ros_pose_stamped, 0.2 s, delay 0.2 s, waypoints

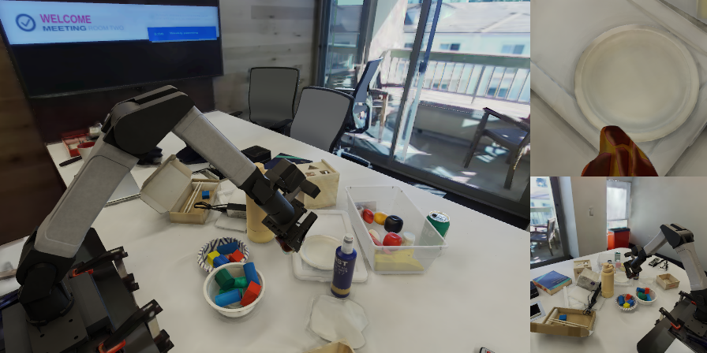R 499 -92 119, 60 -1 -80, -8 -100 -4, 66. Camera 55 -509 633, 58 67 -46, 75 -66 -1
pose: {position: {x: 0.4986, y: -0.0920, z: 0.1186}, orientation: {x: -0.948, y: 0.042, z: -0.315, w: 0.006}}
gripper: {position: 0.0664}

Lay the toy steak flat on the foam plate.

pose: {position: {x: 0.5490, y: -0.0915, z: 0.1221}, orientation: {x: -0.942, y: 0.076, z: -0.325, w: -0.002}}
gripper: {position: 0.0606}
